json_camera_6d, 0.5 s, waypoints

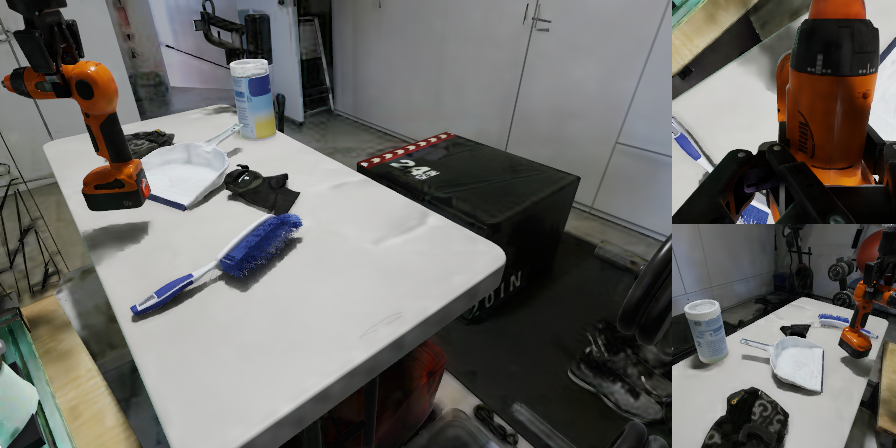R -436 -224 660, 3 84 55, -11 -54 83, 52. Camera 450, -2 -83 -55
{"arm": {"position": [-0.436, -0.224, 0.660], "rotation": [-0.994, 0.081, -0.074, -0.106, -0.542, 0.833], "gripper": 0.052}}

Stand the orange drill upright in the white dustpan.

{"arm": {"position": [-0.400, -0.324, 0.799], "rotation": [-0.878, -0.243, 0.412, 0.478, -0.496, 0.725], "gripper": 0.013}}
